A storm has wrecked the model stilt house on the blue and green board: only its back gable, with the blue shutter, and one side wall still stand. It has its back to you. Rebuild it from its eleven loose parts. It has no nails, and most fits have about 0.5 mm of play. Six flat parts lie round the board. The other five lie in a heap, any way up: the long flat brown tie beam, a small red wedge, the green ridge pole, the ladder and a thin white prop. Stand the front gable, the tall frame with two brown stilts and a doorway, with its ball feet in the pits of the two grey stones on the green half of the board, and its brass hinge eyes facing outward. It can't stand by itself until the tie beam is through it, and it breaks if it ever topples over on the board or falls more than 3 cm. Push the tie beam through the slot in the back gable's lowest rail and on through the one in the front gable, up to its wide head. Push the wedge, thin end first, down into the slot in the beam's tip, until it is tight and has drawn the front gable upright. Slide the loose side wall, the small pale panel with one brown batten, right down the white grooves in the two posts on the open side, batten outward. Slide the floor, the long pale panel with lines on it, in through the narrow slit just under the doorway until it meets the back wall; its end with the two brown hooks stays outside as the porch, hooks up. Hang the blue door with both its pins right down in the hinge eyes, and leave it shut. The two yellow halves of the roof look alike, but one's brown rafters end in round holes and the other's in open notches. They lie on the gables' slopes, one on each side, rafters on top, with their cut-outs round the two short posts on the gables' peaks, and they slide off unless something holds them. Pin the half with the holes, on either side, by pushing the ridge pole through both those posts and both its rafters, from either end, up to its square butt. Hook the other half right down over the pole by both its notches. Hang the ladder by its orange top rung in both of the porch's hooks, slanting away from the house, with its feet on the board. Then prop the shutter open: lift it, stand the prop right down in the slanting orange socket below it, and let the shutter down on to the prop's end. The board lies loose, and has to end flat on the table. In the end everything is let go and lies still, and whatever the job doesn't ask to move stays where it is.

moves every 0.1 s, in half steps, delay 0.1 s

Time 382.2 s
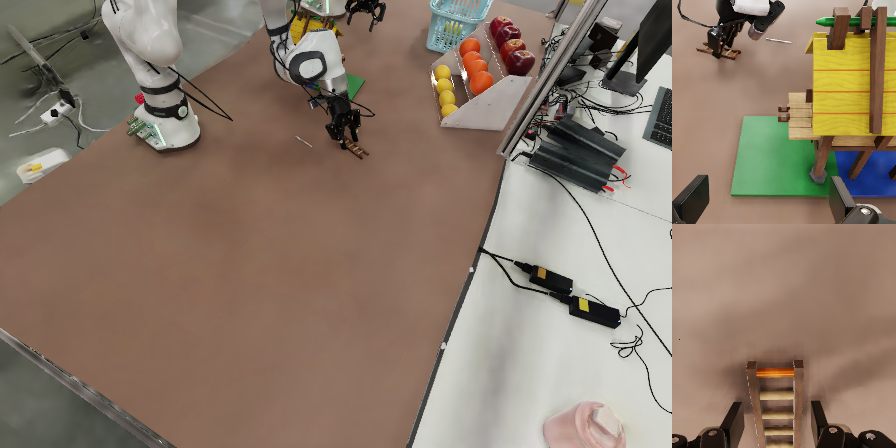C555 R531716487532589469571499570052e437573522 L537675600469565431409500541089e506547708

R498500500500500500472
R498500500500500500475
R498500500500500500485
R498500500500500500489
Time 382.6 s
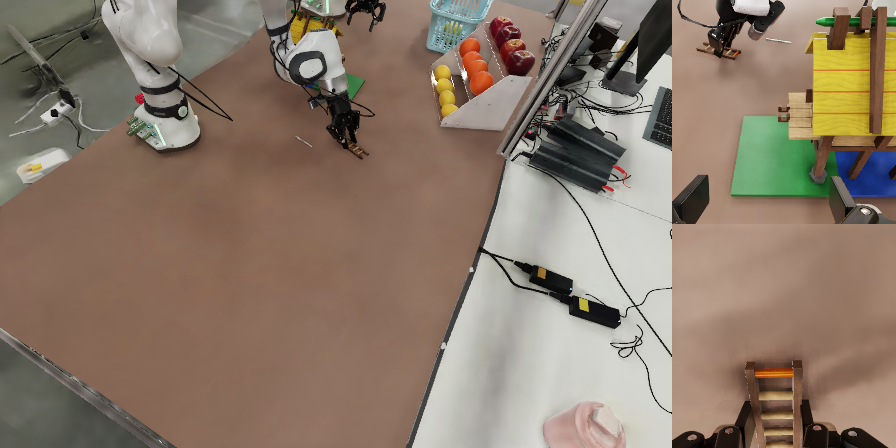C555 R531716487532589469571499570035e437572522 L537675600469565431409500541089e506547708

R498500500500500500489
R498500500500500500489
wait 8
R499470508
R499442516
R502412550503494514490
R498392582508490531490
R497394600509486537490
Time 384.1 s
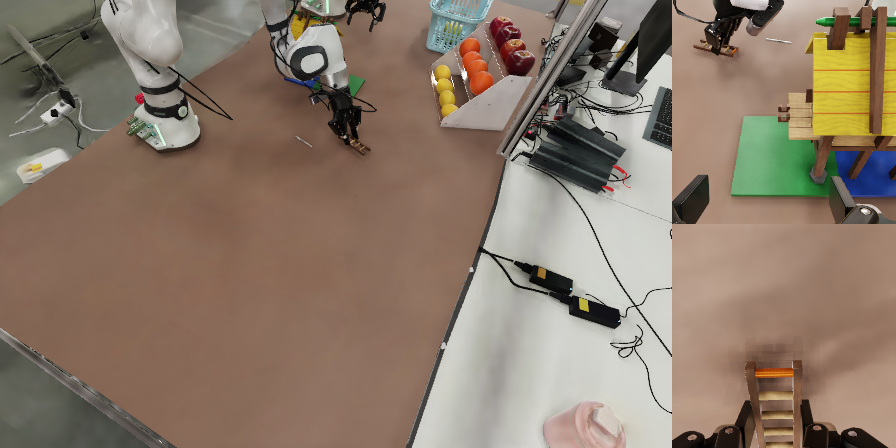C555 R532711490531590469571500571035e435570520 L537675600469565431409500541089e506547708

R500402602513484537490
R499420594513484537490
R495448566510486531490
R497460568510486529490
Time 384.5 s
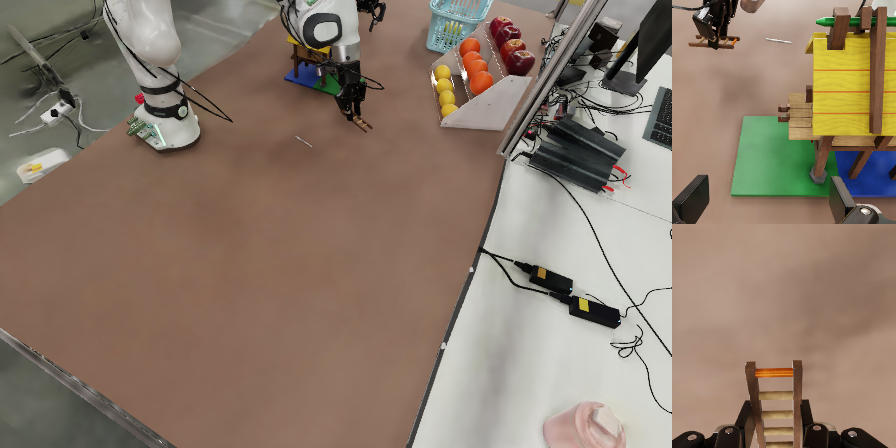C555 R533697506518595476566507575035e429562513 L537675600469565431409500541089e506547708

R496466576510484531490e503508520
R497464588511482535490e506516531
R500468576510484529490
R504472577508484527490
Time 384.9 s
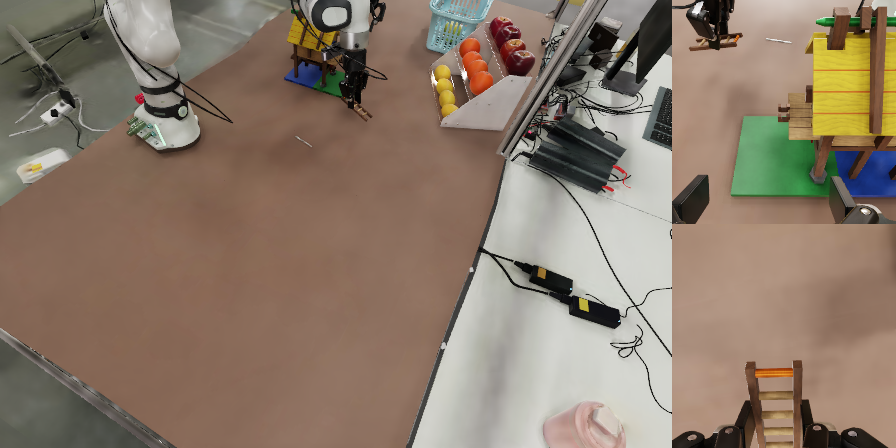C555 R533693514508598481561510578035e429562513 L537675600469565431409500541089e506547708

R502476574508484527490
R502476580510482529490
R503472588514482529490e523536546
R505472591516482529490e525542548
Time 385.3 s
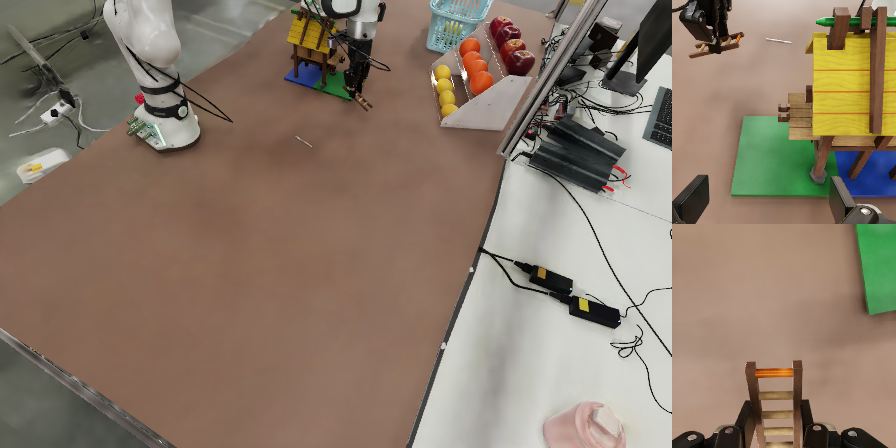C555 R534690524500599484556513582035e431564516 L537675600469565431409500541089e506547708

R505472591514482529490
R507472593514480527490
R505472593514480527490
R505472597516480527490e537558543
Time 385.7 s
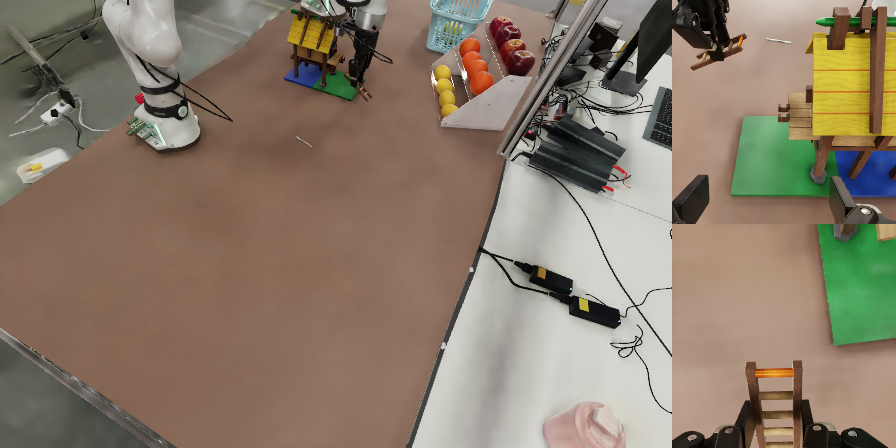C555 R535686536488599490550514585035e435570521 L537675600469565431409500541089e506547708

R505472599518480527490e541562541
R505472597518480527490
R507470597518478527490
R505472597518478525490
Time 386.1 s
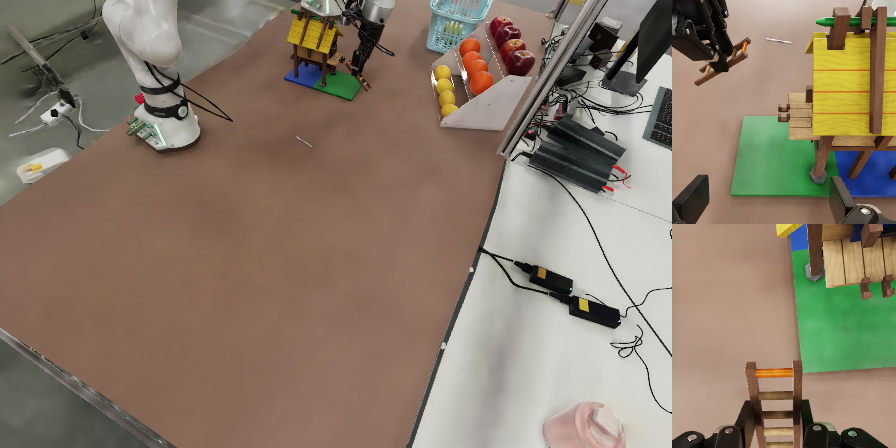C555 R535684546479598496545514588035e439576525 L537675600469565431409500541089e506547708

R503476596520478526490
R501478596522478526490e555588520
R501478598522480526490e557596518
R495494590517482519490
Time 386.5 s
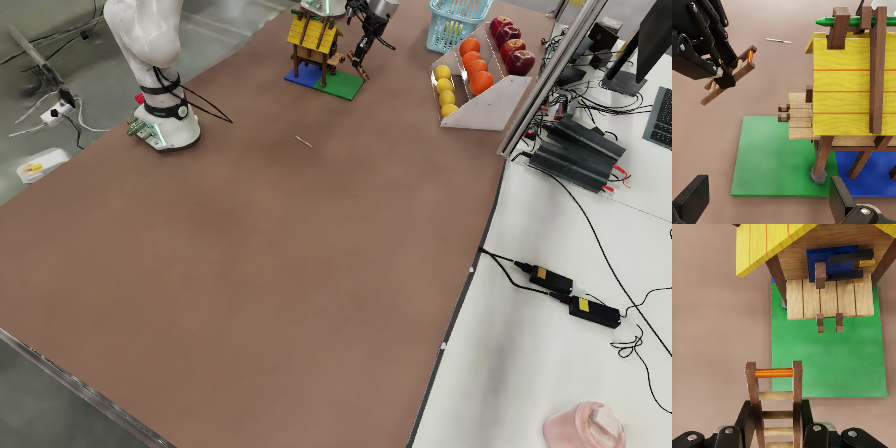C555 R535682558469595501539512591035e444584527 L537675600469565431409500541089e506547708

R490506579511482513490
R485514567509484509490
R482506553508486507490
R479498545508488507490
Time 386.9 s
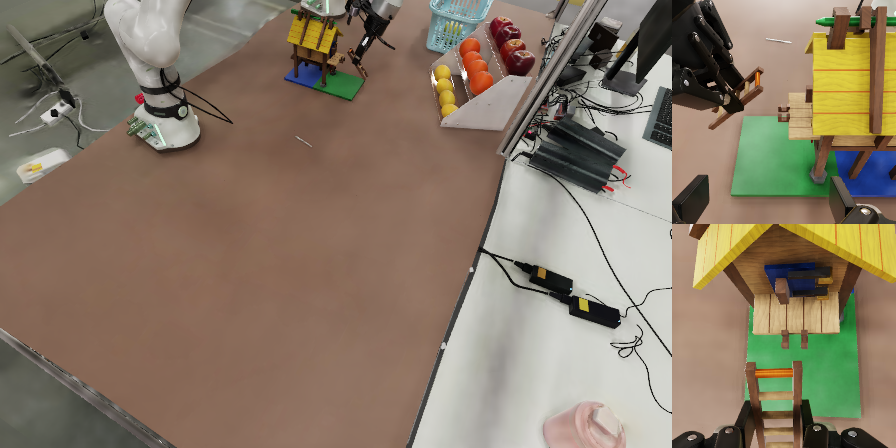C555 R535686566465594503536511593035e448592530 L537675600469565431409500541089e506547708

R475494538508490505490
R477488534510490505490e489504519
R478490532510490505490e487502519
R476492528508490505490
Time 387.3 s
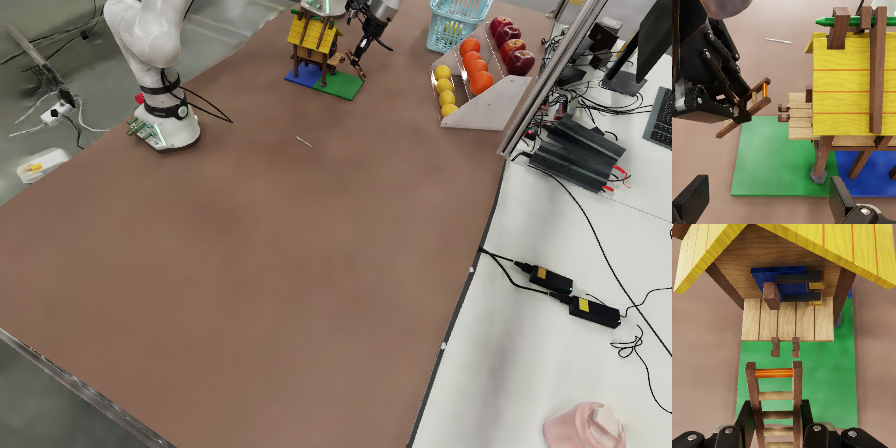C555 R534688568465594503536510593035e448594531 L537675600469565431409500541089e506547708

R474494524508490505490
R472494524508490505490
R472494524508490503490
R476492524508490503490
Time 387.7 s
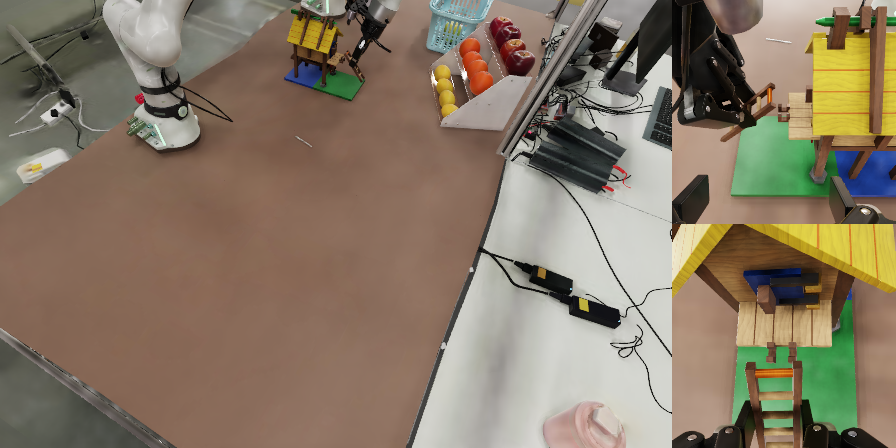C555 R533690569464593502535511593035e448595532 L537675600469565431409500541089e506547708

R478492524510490503490
R482488525510492501490
R484486523510492501490
R486484521510492501490
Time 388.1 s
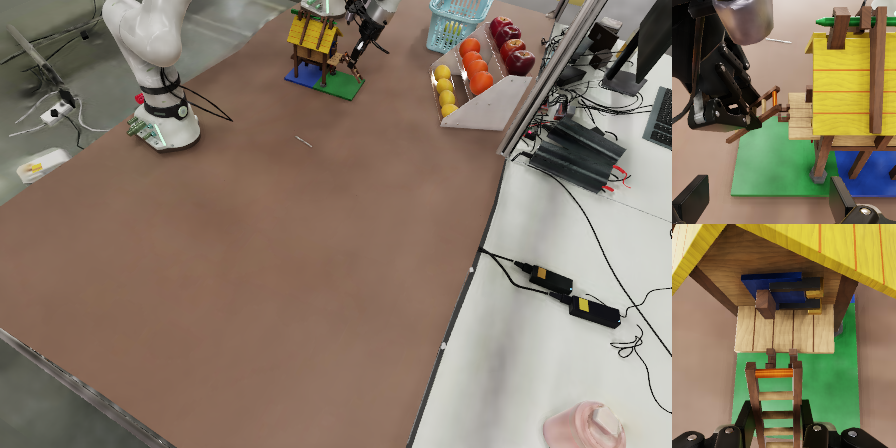C555 R531691569464593502535512593035e447594533 L537675600469565431409500541089e506547708

R486480523510492501490
R486480523510490501490
R486480523510490501490
R487482519508492503490
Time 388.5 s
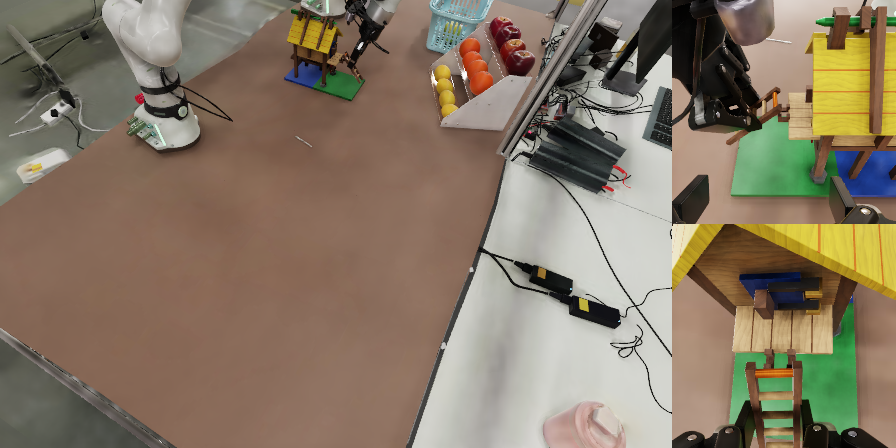C555 R531691570464593503534510594035e446594534 L537675600469565431409500541089e506547708

R487484511506496502490
R488488503
R490492497
R492494495
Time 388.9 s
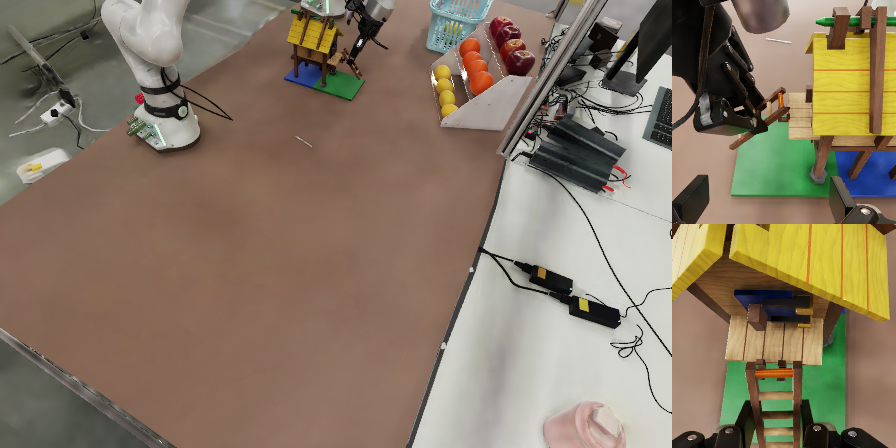C555 R530689572464593505532508595035e445593534 L537675600469565431409500541089e506547708

R494496498
hold
hold
hold
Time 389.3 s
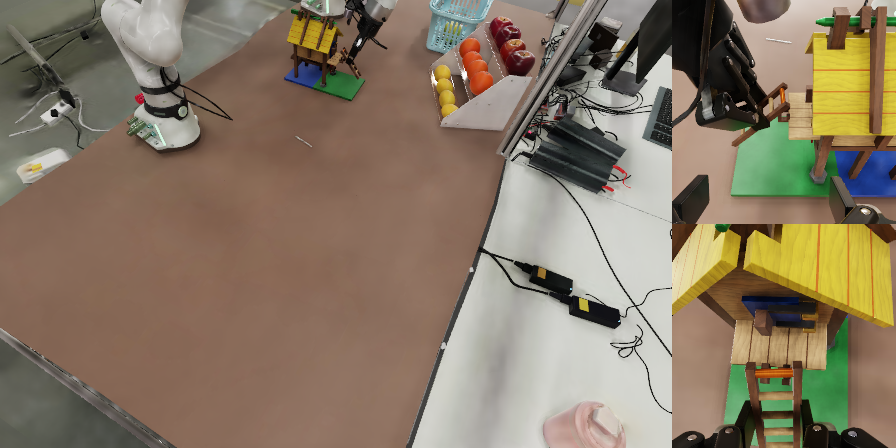C555 R530689572463593505532508595035e445593534 L537675600469565431409500541089e506547708

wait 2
R500504500
R498506500498498500490
R498510500
R498512500
R500516500
R500518500
R502518502
R502520502
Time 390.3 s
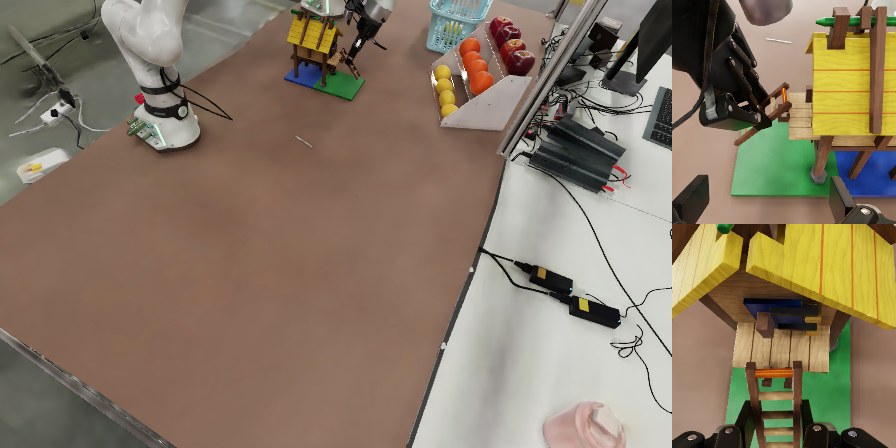C555 R529689572462593505532508595035e445593534 L537675600469565431409500541089e506547708

R504520502
R504522502
R506520502
R506520504
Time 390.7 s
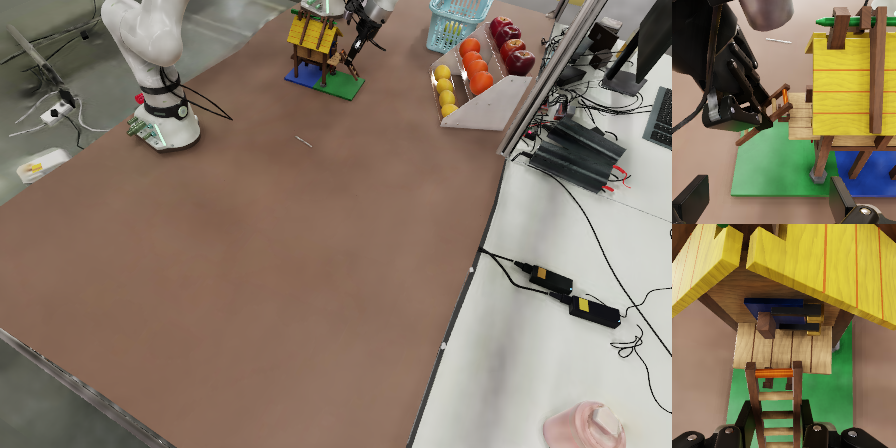C555 R528690571462592504531509595035e445593534 L537675600469565431409500541089e506547708

R506520504
R508518505
R508518505
R508518503
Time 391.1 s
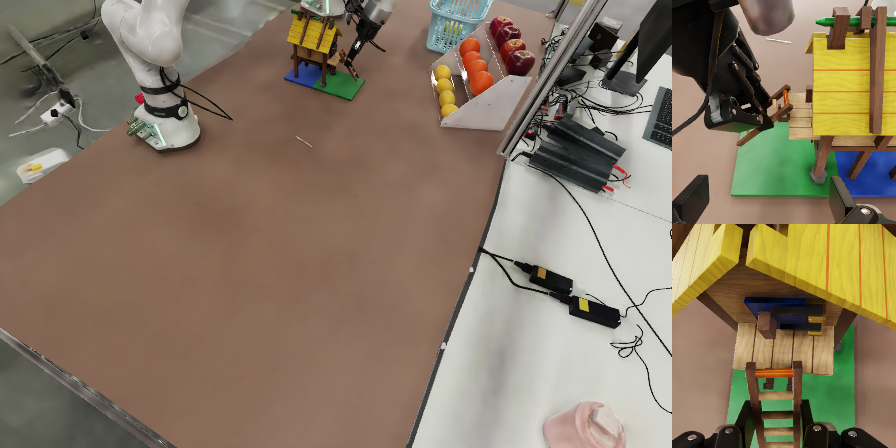C555 R528691571462592504531509595035e445593534 L537675600469565431409500541089e506547708

R506518502
R506518500
R506518500
R506518498
R504518498
R504518496
R504516496
R504516498
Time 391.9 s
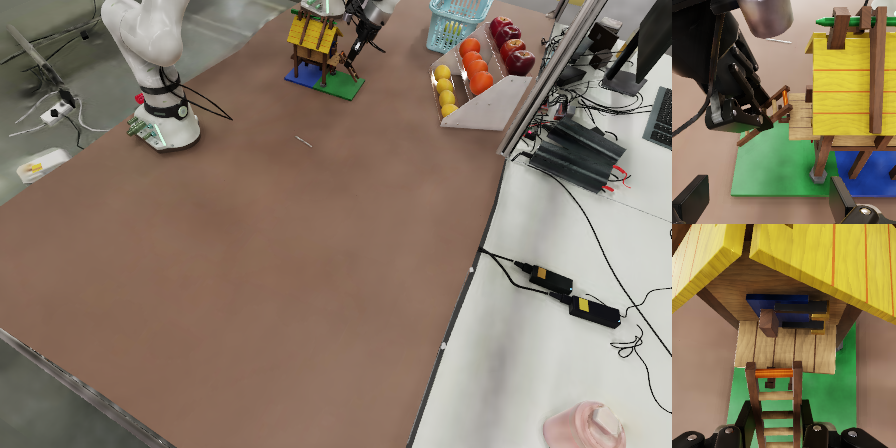C555 R528691571462592504531509595035e445593534 L537675600469565431409500541089e506547708

R504512500
R504512500
R504510502
R502508502
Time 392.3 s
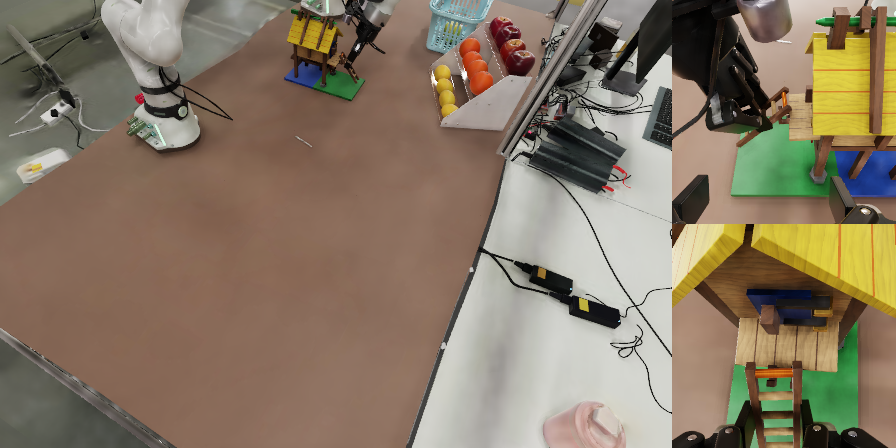C555 R529692570462593504531508595035e445593535 L537675600469565431409500541089e506547708

R500506502
R498504500
hold
hold
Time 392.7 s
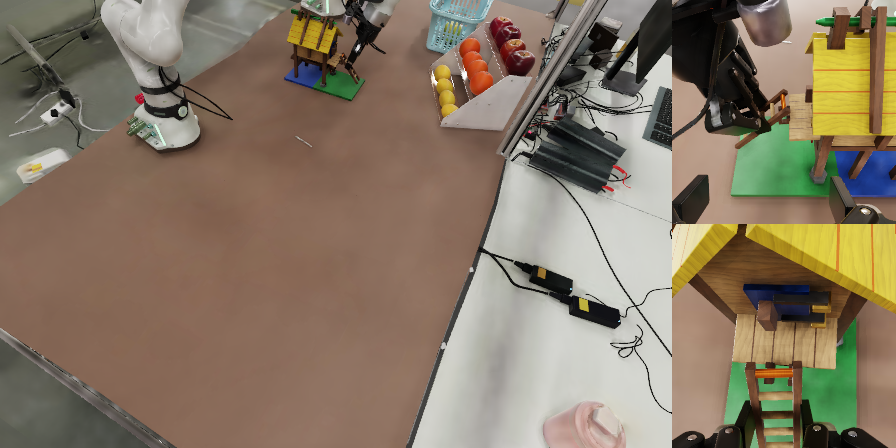C555 R529693571463593504531508595035e445593535 L537675600469565431409500541089e506547708

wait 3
R498500500
R498498500
R500496500
R500494498
R500492498
R502490498
R500484502
R500478506
R499478508
R501480510
R501480510
R501480510
R501480508
R501482508
R502482506
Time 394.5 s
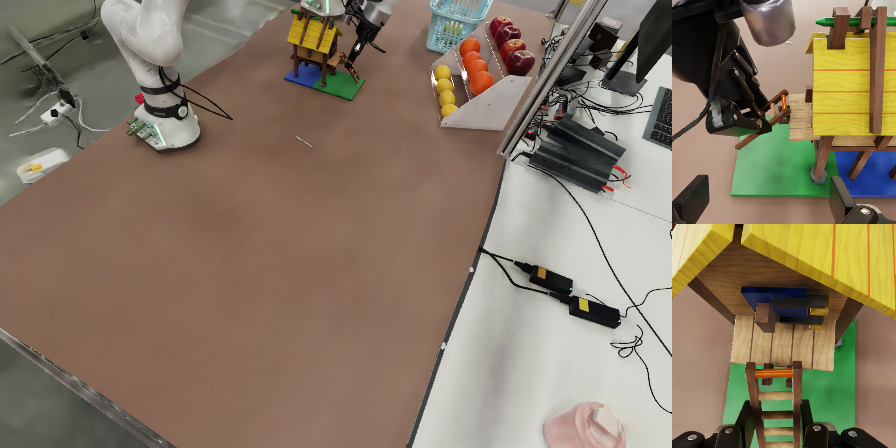C555 R529692571464593504530508595035e445593535 L537675600469565431409500541089e506547708

R502484500
R502488496
R502490494
R502494494
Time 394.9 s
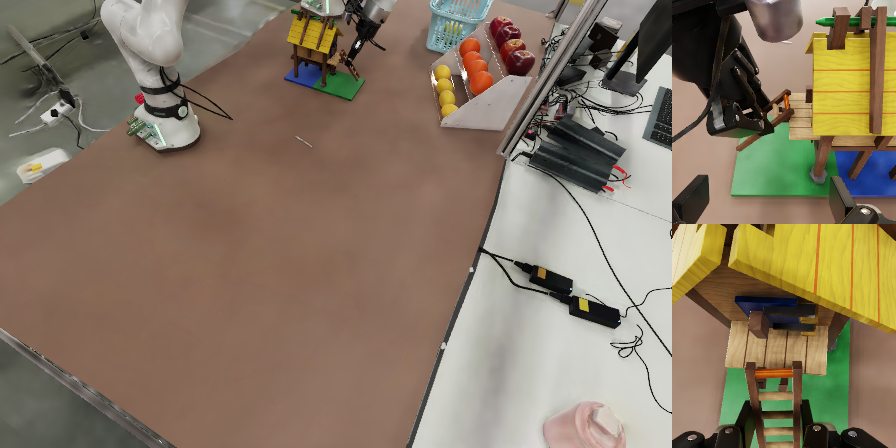C555 R528691573463593503530508595035e445593535 L537675600469565431409500541089e506547708

R507498492
R506500494
R504502496
hold
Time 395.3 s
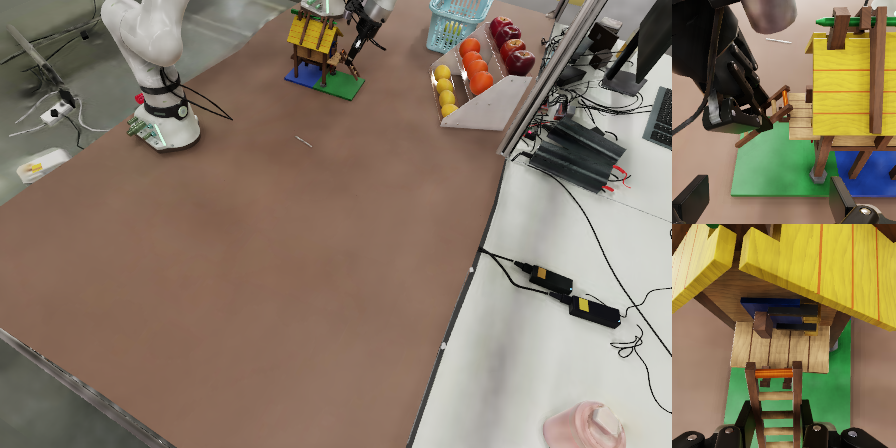C555 R529690572463593504531509595035e445593535 L537675600469565431409500541089e506547708

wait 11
R502504500
R502508500
R502510500
R502512500
R502512500
R504512500
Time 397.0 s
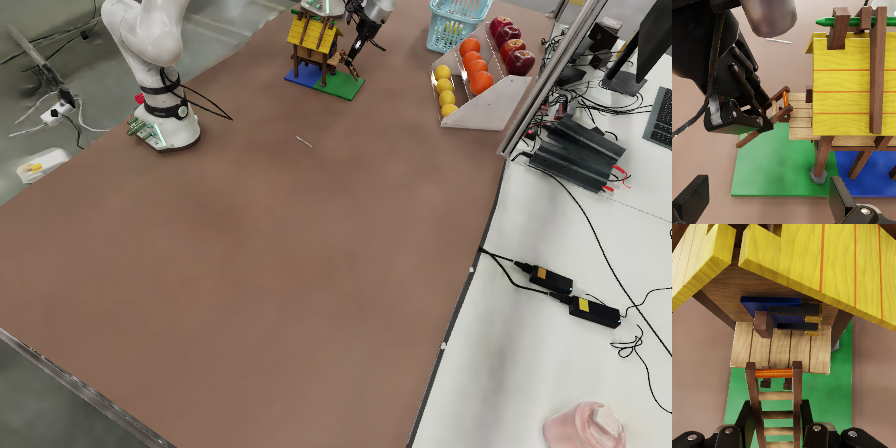C555 R528691572462593503531509595035e445593535 L537675600469565431409500541089e506547708

R504512502
R506512502
R506510502
R506510502
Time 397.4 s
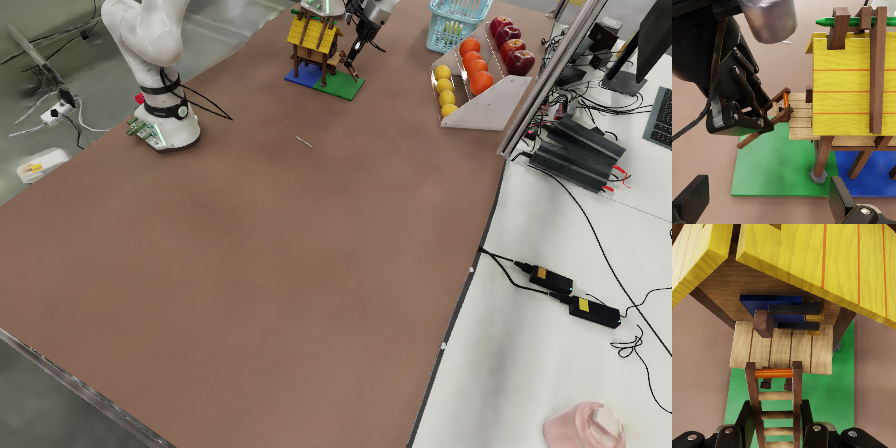C555 R528692572462592503531509595035e445594535 L537675600469565431409500541089e506547708

R504508502
R504508500
R504508498
R502508498
R500508496
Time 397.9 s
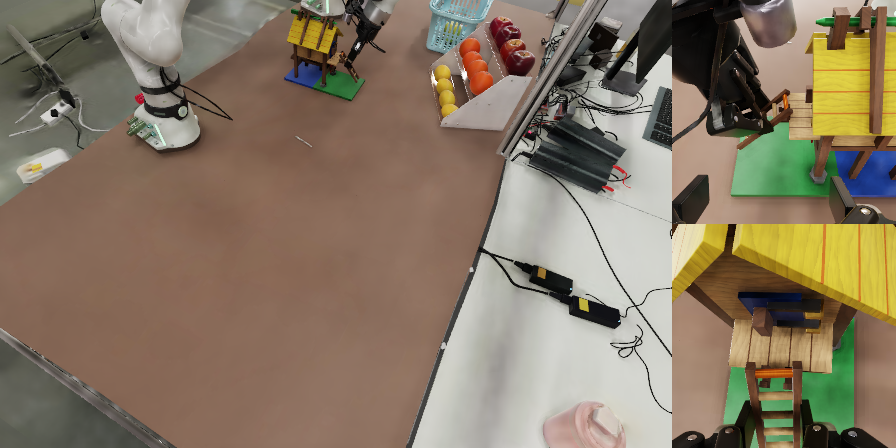C555 R528692572462593503531509595035e445594535 L537675600469565431409500541089e506547708

R500506496
R498506494
R499506492
R499506492
R499506492
R498506494
R498506494
R496504494
R496502496
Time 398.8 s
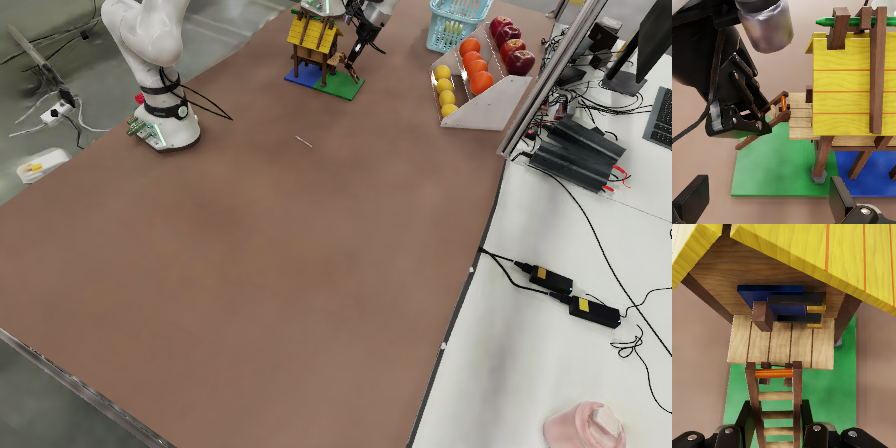C555 R529693571463593503531509594035e445594535 L537675600469565431409500541089e506547708

R494498498
R494496500
R494496500
R494496500
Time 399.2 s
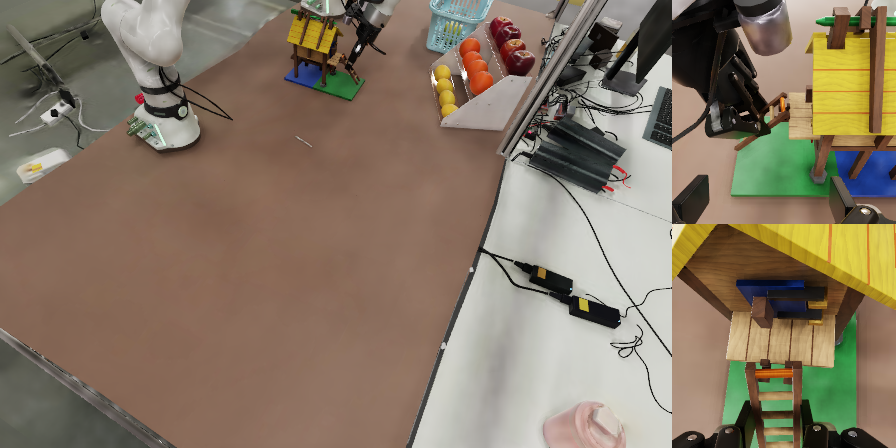C555 R529694571463593503531509595035e445594535 L537675600469565431409500541089e506547708

R494496500
R494496500
R494496500
R496498500
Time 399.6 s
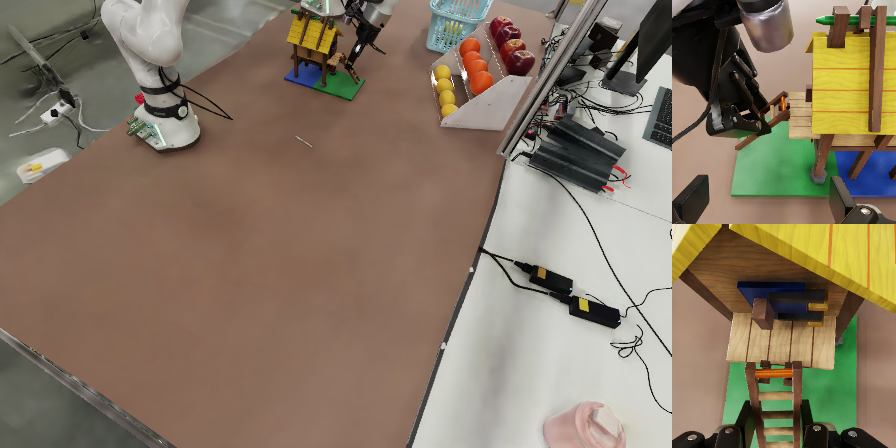C555 R529693571463593504531509595035e445593535 L537675600469565431409500541089e506547708

R496498498
hold
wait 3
R498500498502504498490
R498502496504506498490
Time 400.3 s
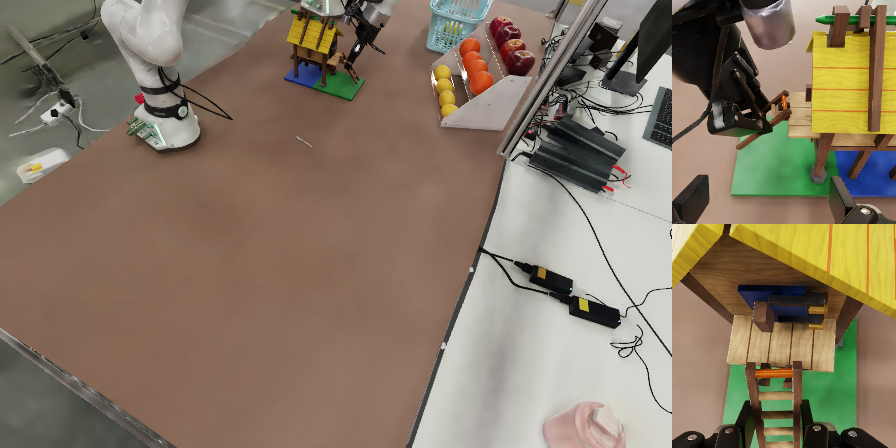C555 R528693571463593504531508595035e445593535 L537675600469565431409500541089e506547708

R500504496506508496490
R500506498506508494490
R502506500506508494490
R502508500506510494490
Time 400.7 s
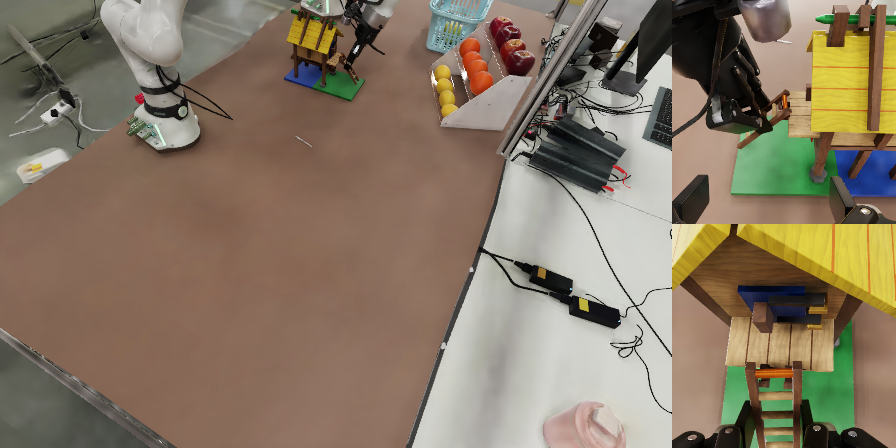C555 R528693570464593508534505594035e444591534 L537675600469565431409500541089e506547708

R504508500506508494490
R504508500506506496490
R504510500504506496490
R506510500502506496490
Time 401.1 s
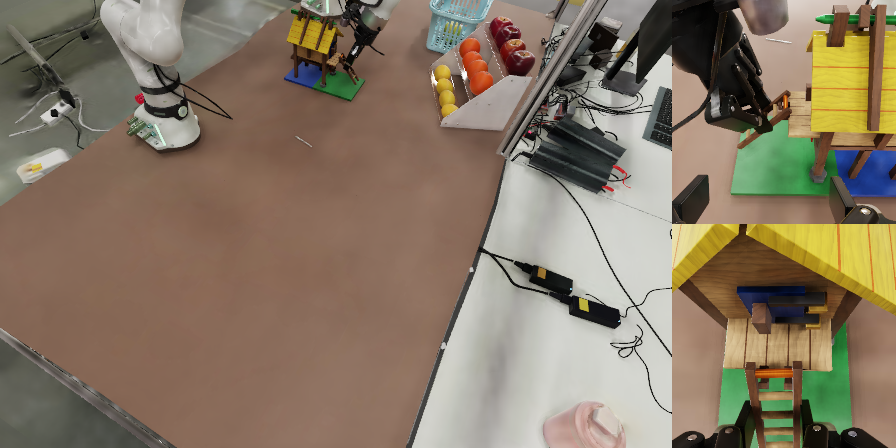C555 R528693571465593513538502592035e443588534 L537675600469565431409500541089e506547708

R506510500502504496490
R506510500502504494490
R506510500502504494490
R506510500
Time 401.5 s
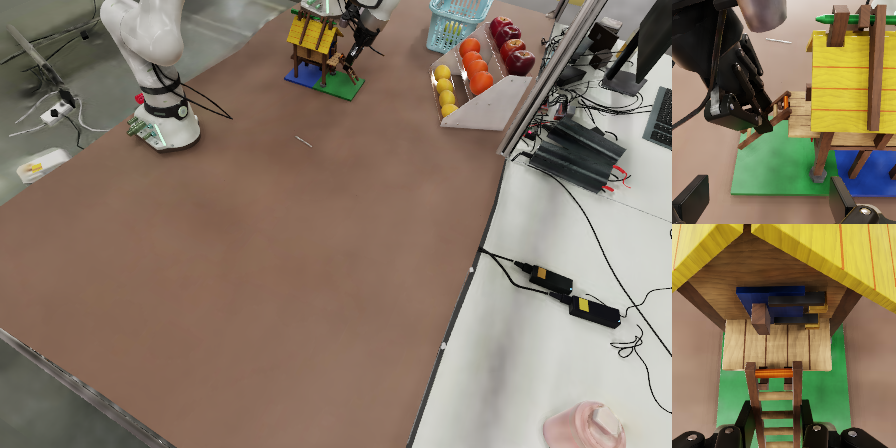C555 R528694571466593515540499592035e442587534 L537675600469565431409500541089e506547708

R508508501
R508508501
R506506500
R506504500
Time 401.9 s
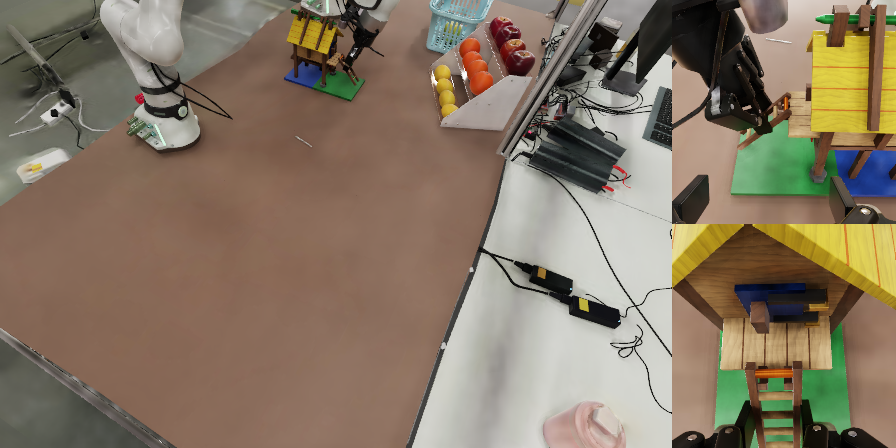C555 R528695570468593516541499591035e441587534 L537675600469565431409500541089e506547708

R504504502
hold
hold
hold
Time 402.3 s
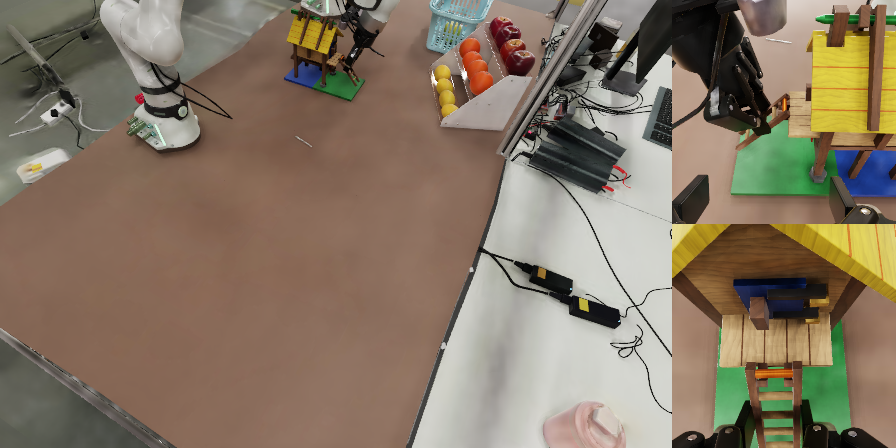C555 R529695570469594516541498591035e441587534 L537675600469565431409500541089e506547708

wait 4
R502502502
R500504500
R500506500
R500508500
R500510500
R500512500
R500510500
R500508500
R500506500
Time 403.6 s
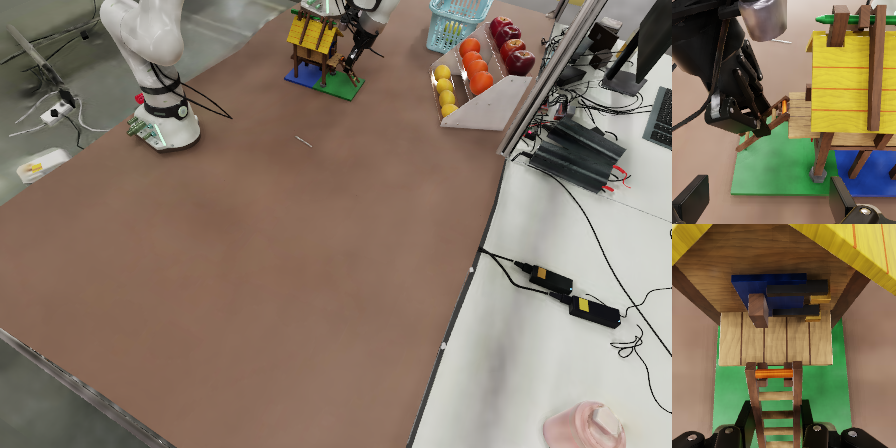C555 R529696570469594516541499591035e442587534 L537675600469565431409500541089e506547708

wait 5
R500504500
R500506500
R500508500
R500508500
R500508500
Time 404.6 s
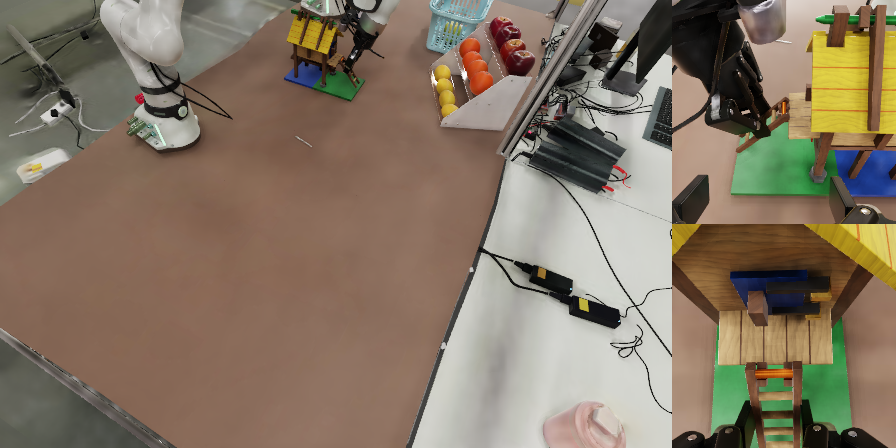C555 R529696570469594516541498591035e442587534 L537675600469565431409500541089e506547708

R500506500
hold
hold
hold
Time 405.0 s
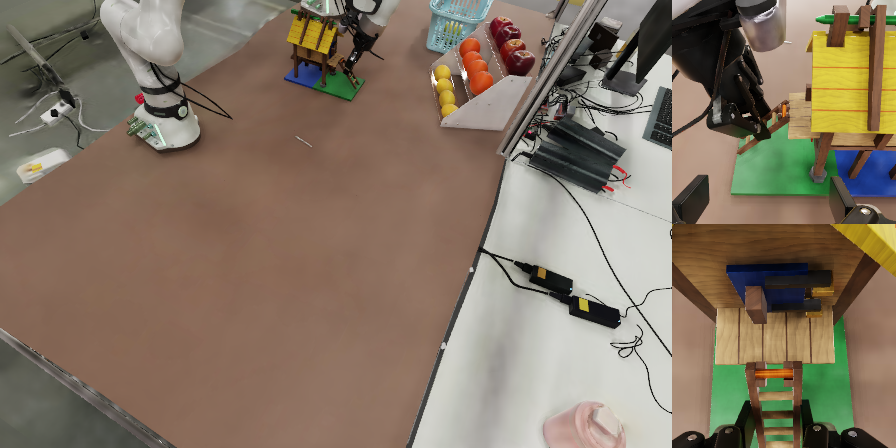C555 R529698570469594516541498591035e442588534 L537675600469565431409500541089e506547708

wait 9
R500498500
R500500500
R500500500500500500517
R500500500500500500517
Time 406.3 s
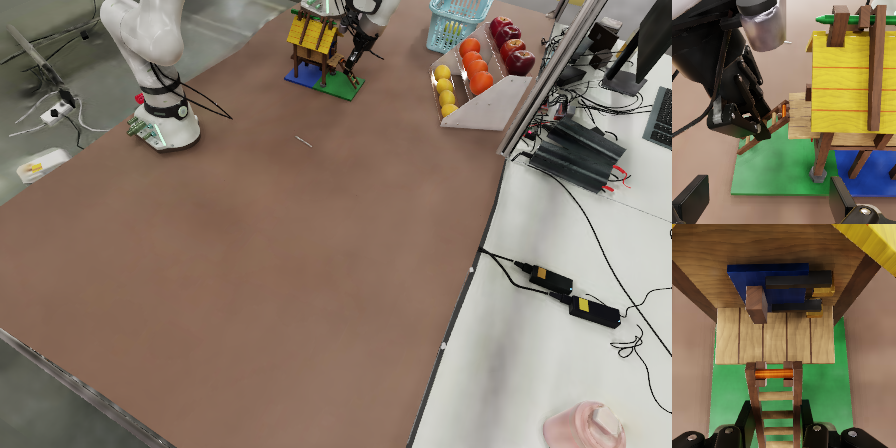C555 R529698570469594516541498591035e442588534 L537675600469565431409500541089e506547708

R500500500500500500517
R500500498500500500508
hold
hold
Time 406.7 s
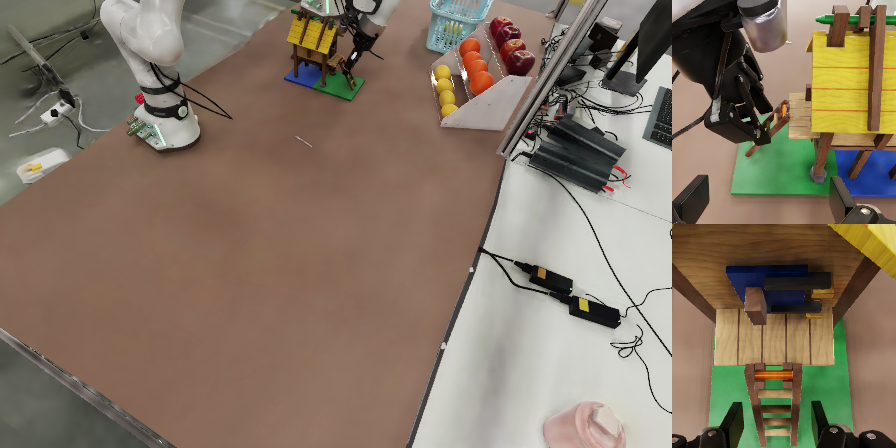C555 R528698571468594516541498591052e442588534 L537675600469565431409500541089e506547708

hold
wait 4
R502490500
R506482498
R510466495
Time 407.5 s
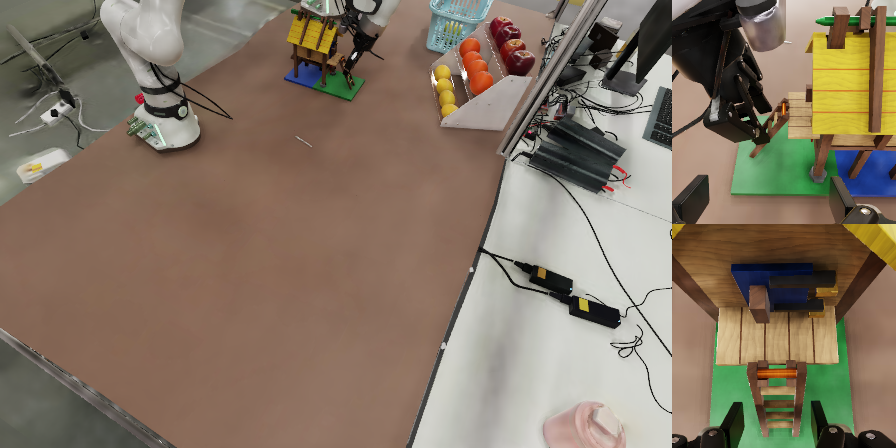C555 R529698570468594516541498591052e442588534 L537675600469565431409500541089e506547708

R515452493
R517440491
R519434489
R513450493
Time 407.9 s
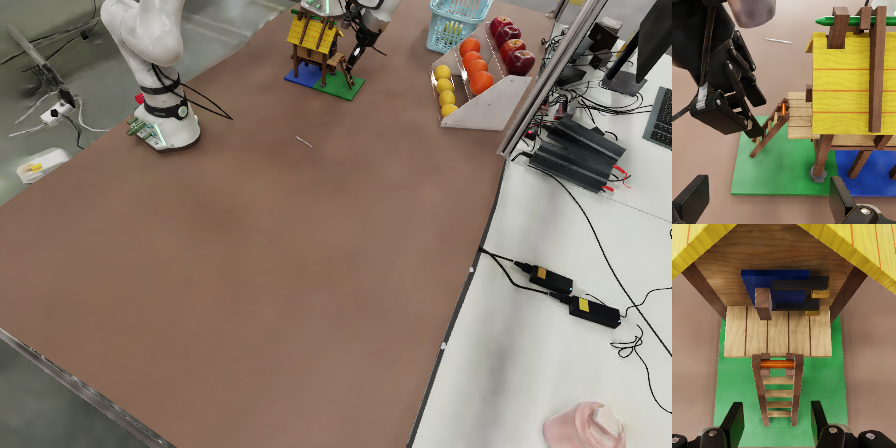C555 R531691569468593516539498592052e443587532 L537675600469565431409500541089e506547708

R506468496
R502484498
R498494500
R498496500
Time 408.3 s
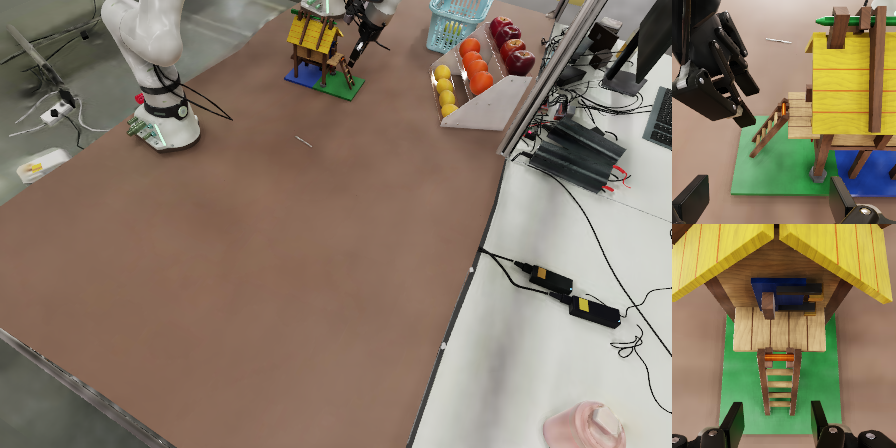C555 R532688569468593517539497592052e443586531 L537675600469565431409500541089e506547708

R500496500
R500496502
R500496502
hold
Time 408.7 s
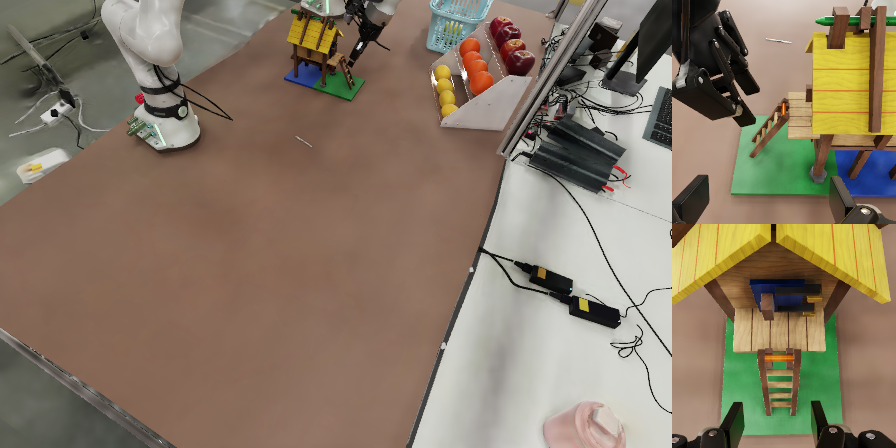C555 R532687569468593516540498591052e443586531 L537675600469565431409500541089e506547708

hold
hold
hold
hold
